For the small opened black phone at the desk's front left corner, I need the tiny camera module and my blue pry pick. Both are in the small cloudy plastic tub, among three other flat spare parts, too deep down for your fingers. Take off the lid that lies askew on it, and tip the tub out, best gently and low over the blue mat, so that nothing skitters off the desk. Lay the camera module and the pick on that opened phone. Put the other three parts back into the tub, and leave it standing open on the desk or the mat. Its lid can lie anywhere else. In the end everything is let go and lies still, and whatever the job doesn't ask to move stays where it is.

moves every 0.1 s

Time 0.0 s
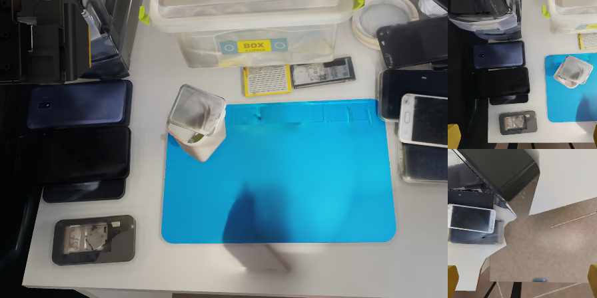C564 R591600317501588547600501497094 L439601324502590544600501494094

L508512502500503500500
L516525505501506500500
L515521504501506500500
L516520501501507500500
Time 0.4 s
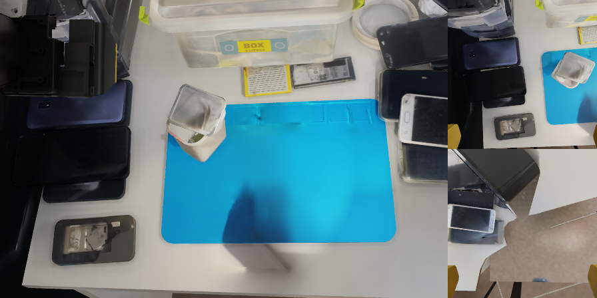C564 R591600317501588547600501497094 L443610325503591542599501489094

L519520504503508499500
L523528504503510499500
L524530504502511499500
L524530503502512500500
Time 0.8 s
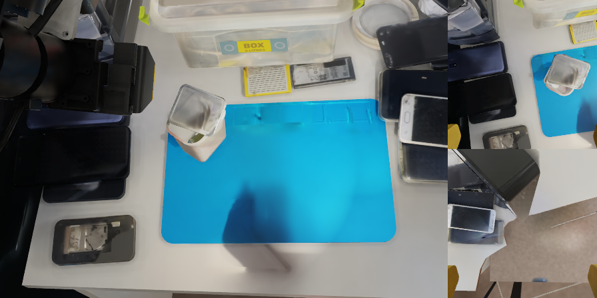C564 R591600317501588547600501497094 L450621328507590544598502481094

L519520502502510500500
L519520501502510500500
L520522504502510499500
L520525503501510499500
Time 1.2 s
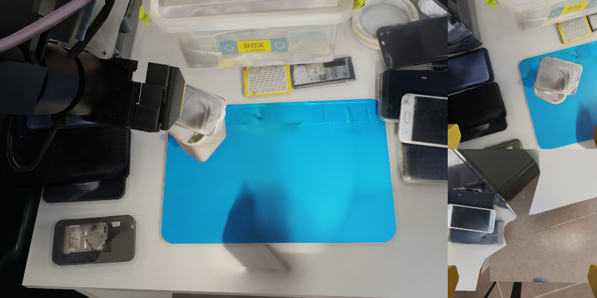C564 R591600317501588547600501497094 L455628329511589545596502473094

L519526503500509500500
L518523503500509500495
L517520502500508500495
L515517502500507500500
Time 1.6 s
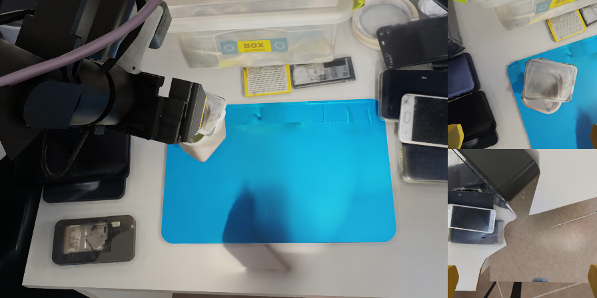C564 R591600317501588547600501497094 L460636331514588544594502467089

L514515502500507500500
L512513502500506500500
L511511501500506500500
L511510501500506500500
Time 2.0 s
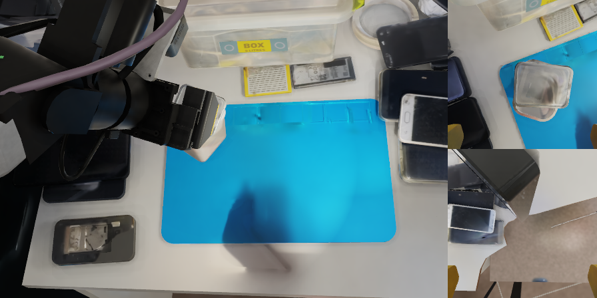C564 R591600317501588547600501497094 L463640331516589544593502463089

L511510501501506500500
L511510501501505500500
L510510501500505500500
L509508501500504500500
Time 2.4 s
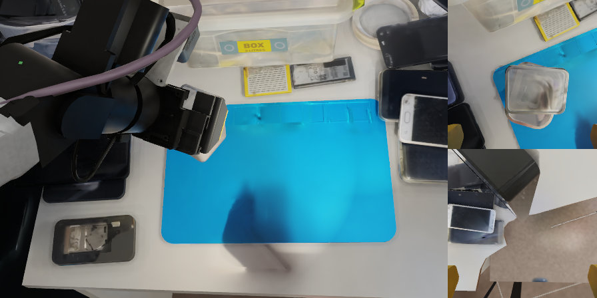C564 R591600317501588547600501497094 L465643332517588544592502460089

L508507501500504500500
L509507501500505499500
L509507501501505499500
L507505500500504499500
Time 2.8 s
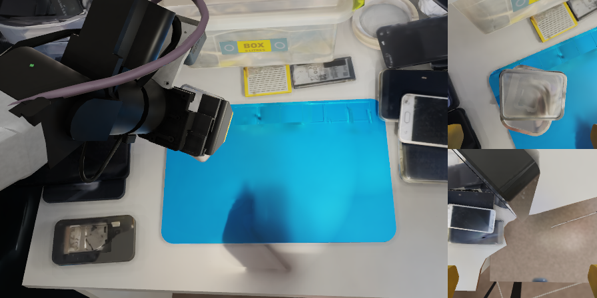C564 R591600317501588547600501497094 L466645332518588543591502459089

L505503499500503500500
L505501500
L505501500
L505501500
L505501500
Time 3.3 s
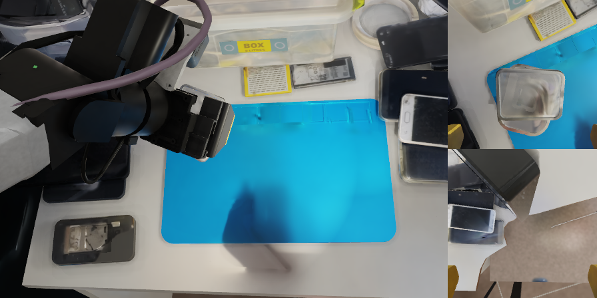C564 R591600317501588547600501497094 L466646332518588543591502458089

L504500501
L502500500
hold
hold
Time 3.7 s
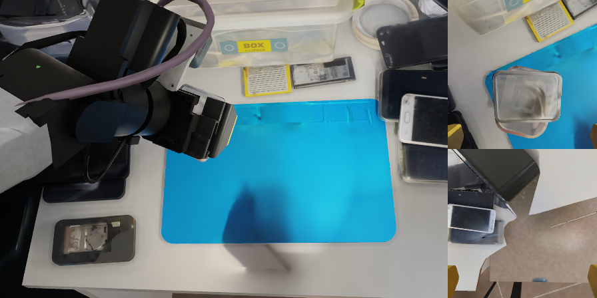C564 R591600317501588547600501497094 L467646332519588543590502457089

hold
hold
L503508505500501500495
L506517511500501500495
L506524511
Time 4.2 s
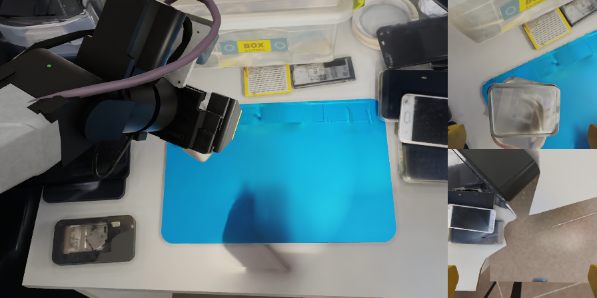C564 R591600317501588547600501497094 L469649335520587544590502456085

L503525509
L501519507
L500514506
L499509503
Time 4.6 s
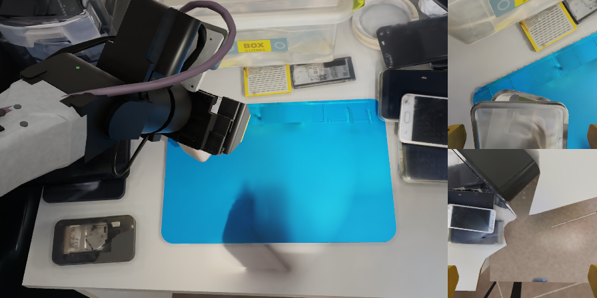C564 R591600317501588547600501497094 L471655337520588543589502455085

L498505502
L497502501499499500495
L497501501500499500495
L498501501500499500494
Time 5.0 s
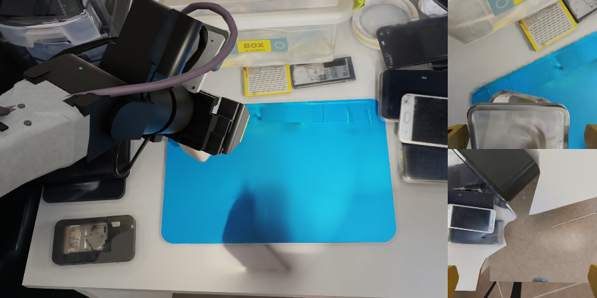C564 R591600317501588547600501497094 L471655337520588543589502455080

L498501501500499500494
L498501501500499500494
L498500501500499500494
L499500500500499500494
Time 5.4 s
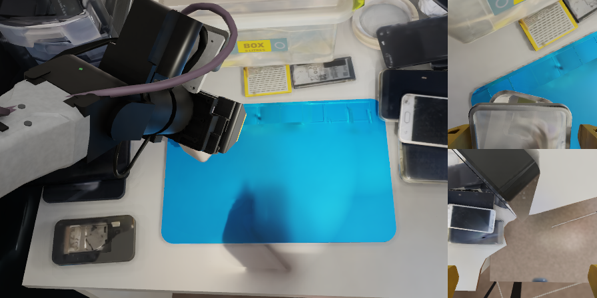C564 R591600317501588547600501497094 L471655337520588543589502455071

L499500500500499500494
L499500500500499500494
L499500500500499500494
L499500501500499500494
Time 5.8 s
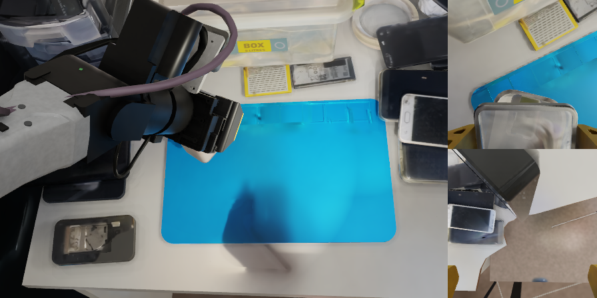C564 R591600317501588547600501497094 L471656337520588543589502455065

L499500501500500500495
L499500501500500500495
R486506498502497501500 L500486501503500498507
R472511497504494502500 L500473501507500496500
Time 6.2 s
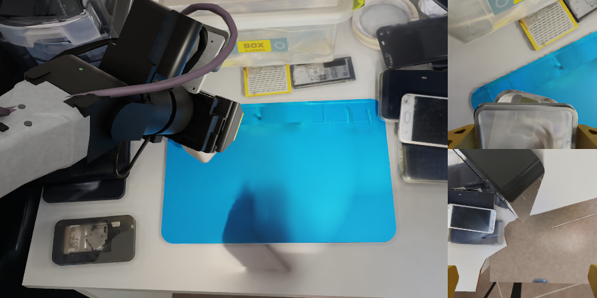C564 R589602318499588547600501498094 L471655337520588543589502455064

R473509495504495502500 L500471501507500495500
R470505493506495502500 L499467497508499495500
R467507493508494503500 L498469493507498495500
R460512492508493504500 L497469490507497495500
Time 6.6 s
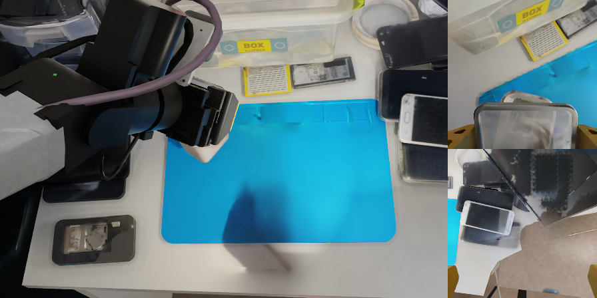C564 R578607317493585552600503508094 L471647337524583550590500456064

R469509492506495503500 L498473490506498496500
R469509493506496504500 L496484480502495499500
R468511494507495503500 L495494469498493501500
R463515493507494504500 L493498462497491502500
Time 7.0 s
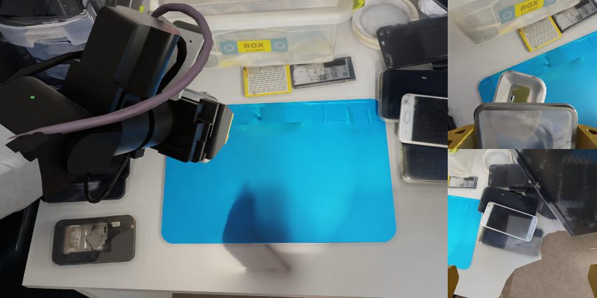C564 R566611316485581557598505518094 L469644329523584550591500459064

R472511493505496503500 L494495472499491501500
R472512494505495503500 L493495473499490501500
R469513496507494504500 L491497470498489501500
R464516494508492504500 L490498464497488501500
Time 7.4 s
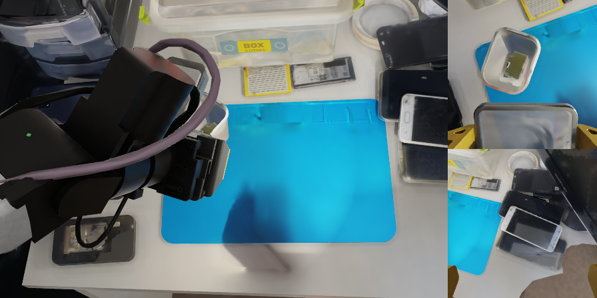C564 R554617315477576560596507528094 L467645317516587546594501465064

R473512494506494504500 L492496473499489500500
R474513494506494503500 L493499476500489500500
R470513496508493504500 L492503475499489501500
R465517494508492504500 L491507471498488502500
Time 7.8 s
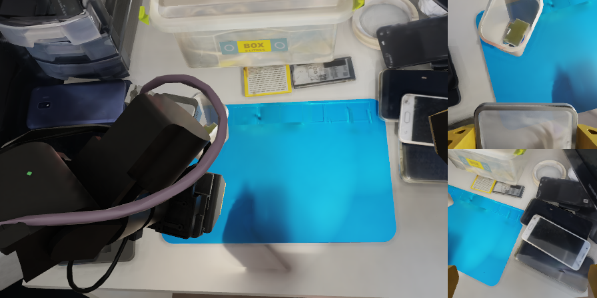C564 R542622315467570563592508539094 L465647307510590543596502473064

R475514494505494503500 L493503479499489500500
R475514495505494503500 L494506485501490499500
R471514497507494503500 L494509487502491499500
R465518495507492503500 L494513486501492500500
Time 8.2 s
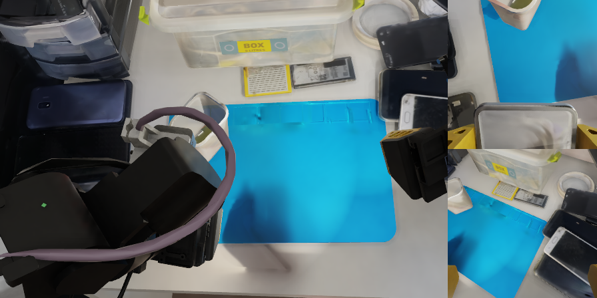C564 R531627314458563565587508548094 L464652300505591541598503480064

R474518495505494502500 L496509490502493499500
R475520496504495501500 L497508494502494498500
R471520497505494501500 L498509496503495498500
R466523496505493501500 L498511496502495499500
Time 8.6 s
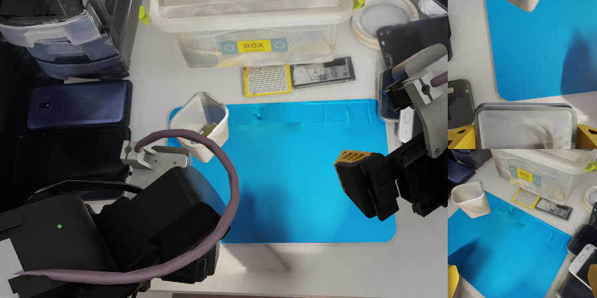C564 R520632314450557565582507557094 L463657297504591541599503486064

R475521496503495500500 L499508496502496500500
R475520497502496500500 L499508498502497500500
R471519498504496501500 L499510498502497500500
R466523498504495501500 L498512497502497501500
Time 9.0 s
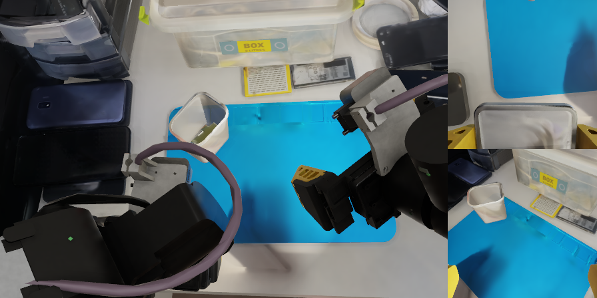C564 R509638314444552564578506563094 L463661296503591541599502488064

R476522497502496500500 L498509498502498501500
R476521500502496500500 L498510498502497501500
R472520504504495501500 L498511498502497501500
R477517502503496500500 L498509498
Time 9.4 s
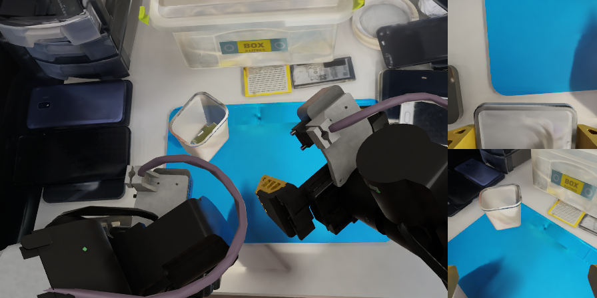C564 R500646315440550563574505567094 L462665295502591540600502491064

R482516503503496498500 L498509499
R481509506505495500500 L499509499502498500500
R481508509505495501500 L498510498
R480507509504494501500 L498510498501498501500
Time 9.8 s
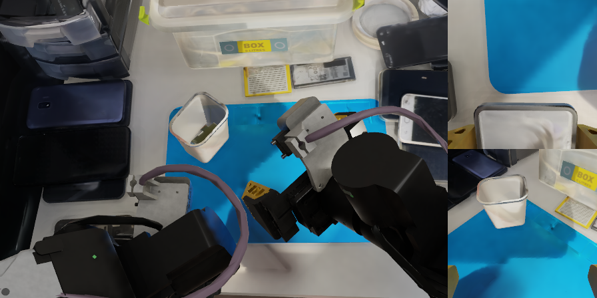C564 R496651317439549563573503568094 L462668294502592540600502492064

R480501509504494502500 L499509500
R480497510505494502500 L499509500
R481494509505494503500 L499509500
R483494510504494503500 L499509500
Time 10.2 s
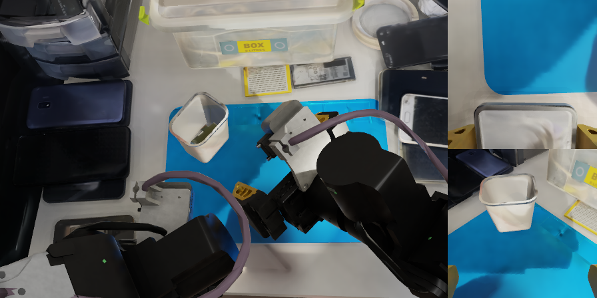C564 R491655319436547561570502572094 L462672294501592540600501494064

R484495510504495503500 L499509501
R484494510504495503500 L499509501
R485494509504495503500 L499506501
R486493509504496503500 L499502501
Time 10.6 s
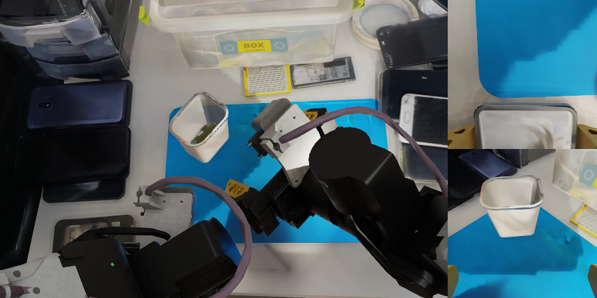C564 R488657321434546560568501574094 L462675293501592540600502494064

R487493509504496502500
R488493509504496502500
R487493509504496503500
R488493508503497503500
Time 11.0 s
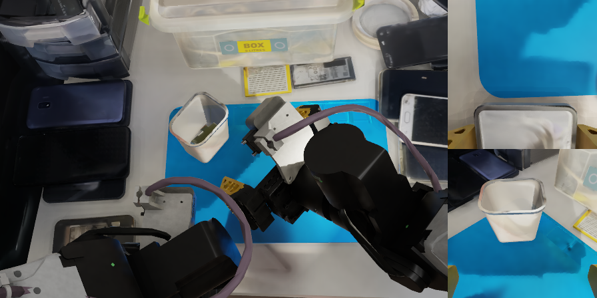C564 R487658323433545559566500575094 L462676293501592540600502494064

R490492506503497502500
R492490506503498503500
R492489505503498503500
R493490505503498503500
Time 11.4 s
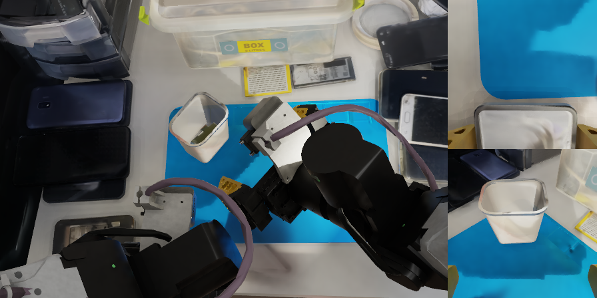C564 R486658323433544559566500575094 L462675294500591541600503494064

R493490505502498502500
R494492504
R496495502
hold
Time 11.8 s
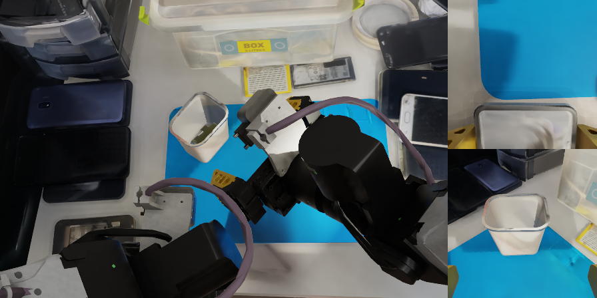C564 R484656324431542559565500576094 L462675294500591541600503494064

hold
hold
hold
hold
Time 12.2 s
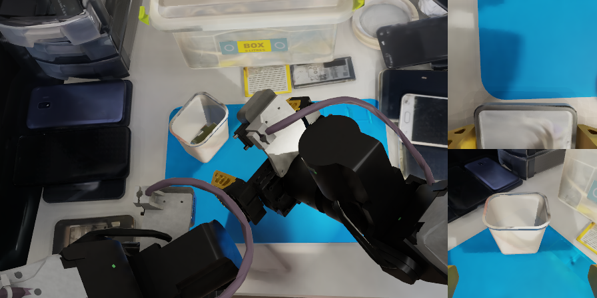C564 R484656324431542559565500576094 L462675294500591541600503494064

hold
L500500499500500500516
L500500499500500500516
L500500500500500500509
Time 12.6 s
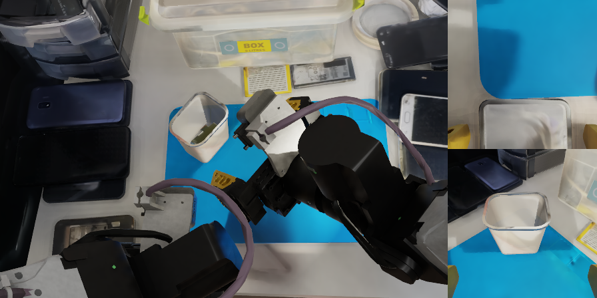C564 R484656324431542559565500576094 L462675294500591541600503494079

hold
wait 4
L505487503503500494500
L511473506507500487500
L510463510509503483500
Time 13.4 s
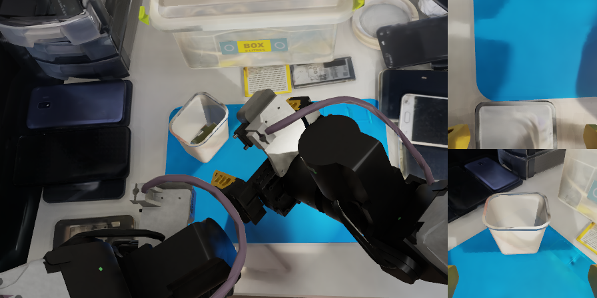C564 R484656324431542559565500576094 L464670295509589545600494493080

L504462511508505485500
L490470512505514494496
L481477512503521501500
L476482511502528506494
